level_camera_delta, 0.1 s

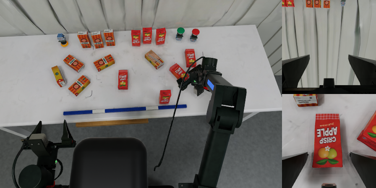R 219 906 486, -36 80 47, 80 0 60, 79. L -308 675 177, -4 2 100, -100 4 -4, 84. Camera 927, 0 92 39, 100 0 0

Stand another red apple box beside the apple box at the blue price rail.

R499501500500499499459 L500500500
